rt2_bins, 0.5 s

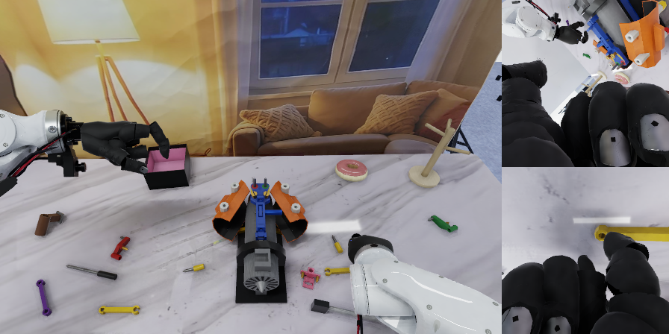R 430 -270 41, 1 -1 -100, -76 65 -1, 27, tips -56 -112 190, -45 -148 201, -50 -116 104, -25 -109 113, -14 -106 108. L 486 179 328, -47 -81 -36, 88 -43 -20, 42, tips -27 111 211, -14 155 213, -23 116 122, -2 109 119, 11 106 111. Camera 88 -19 703, 71 2 -70, 1 -100 -2

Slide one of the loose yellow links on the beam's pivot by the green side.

0 128 128 112 128 128 128 173 128 128 128 128 128 128 128 128 128 128 128 128 128 128 128 128 128 128 128 128 128 135 128 128 128 128 128 128 128 128 128 128 128 128 128 128 128
